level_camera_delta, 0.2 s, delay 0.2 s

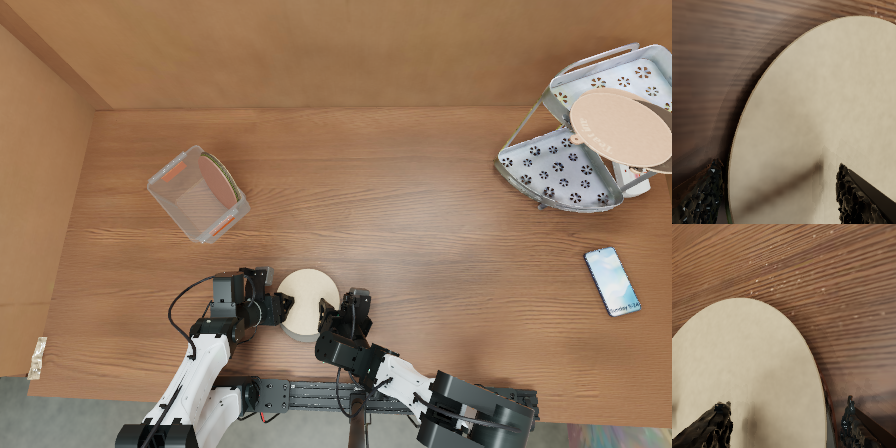R -63 919 55, -36 65 67, 86 51 -3, 52. L -193 919 63, 44 85 29, 89 -45 -3, 55. Camera 945, -6 96 27, 100 6 0

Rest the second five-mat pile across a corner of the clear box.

R477503498496495506499 L516503493496502495499
